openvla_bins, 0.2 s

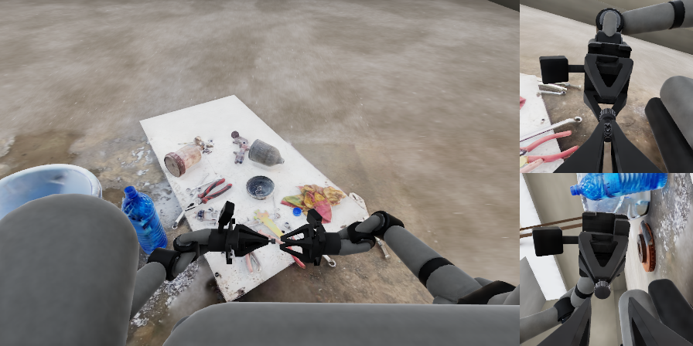R 63 178 651, -100 -1 0, -1 82 57, 29. L 10 171 647, 100 2 0, -1 50 -86, 5. Base. Camera 767, 1 -71 -71

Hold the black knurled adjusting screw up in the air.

128 128 128 128 128 129 84 127 128 128 128 128 128 0 128 128 128
